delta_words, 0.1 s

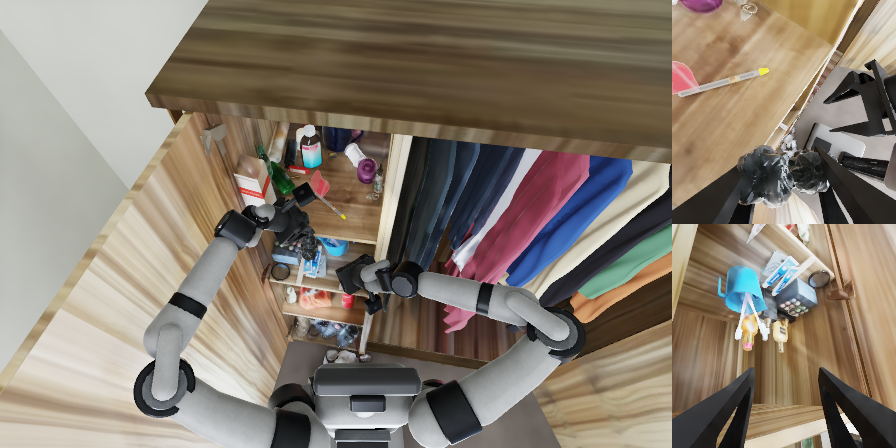R 16 922 436, -38 75 54, -84 -5 -53, 51. L -85 777 488, 60 75 28, 43 -2 -90, 42. Camera 860, -1 84 54, 100 2 0

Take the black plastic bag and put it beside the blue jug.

R left 8 up 36 near 10 tipaway 1 ccw 3 tipleft 2 open 1 L right 0 close 6
